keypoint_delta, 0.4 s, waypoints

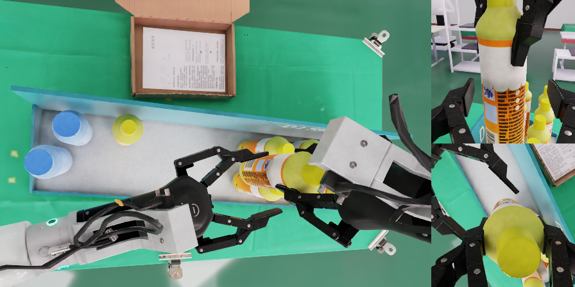R 224 436 -21, -23 96 14, 51 0 86, 48. L 205 468 -37, 97 -2 24, 24 1 -97, 75. Camera 889, 26 96 3, 96 -26 0

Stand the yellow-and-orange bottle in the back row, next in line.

R496549519513502519503502485 L456473489502504498498508506
